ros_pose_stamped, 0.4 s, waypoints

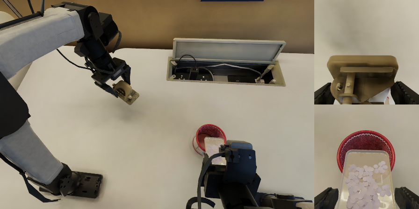R 105 -132 141, 72 3 -70, 4 -100 -1, 54. L 316 180 115, -20 -28 -94, 83 -55 -2, 51. Camera 50 2 566, 42 9 -90, 10 -99 -5
right_pose: {position: {x: 0.1053, y: -0.1316, z: 0.1410}, orientation: {x: -0.921, y: -0.016, z: -0.390, w: 0.011}}
right_gripper: {position: 0.0541}
left_pose: {position: {x: 0.3159, y: 0.1798, z: 0.1147}, orientation: {x: 0.867, y: 0.467, z: -0.157, w: 0.075}}
left_gripper: {position: 0.0513}

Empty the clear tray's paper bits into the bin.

right_pose: {position: {x: 0.1112, y: -0.1161, z: 0.1435}, orientation: {x: -0.966, y: 0.067, z: -0.251, w: -0.012}}
right_gripper: {position: 0.0138}
left_pose: {position: {x: 0.3159, y: 0.1798, z: 0.1147}, orientation: {x: 0.867, y: 0.467, z: -0.158, w: 0.074}}
left_gripper: {position: 0.0103}
